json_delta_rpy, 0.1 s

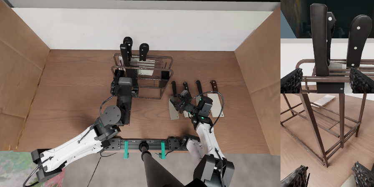R 270 -186 146, 67 64 -39, 67 -74 -6, 49. L 260 87 450, 98 -6 16, -7 -100 0, 57. Camera -8 39 895, 38 -1 -93, 0 -100 1

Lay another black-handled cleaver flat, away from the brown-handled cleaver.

{"right": {"position": {"x": -2.6, "y": 1.1, "z": 0.9}, "rotation": {"roll": 0.6, "pitch": -1.4, "yaw": 0.9}, "grip": 0.55}, "left": {"position": {"x": -0.4, "y": -0.6, "z": -0.2}, "grip": 0.62}}
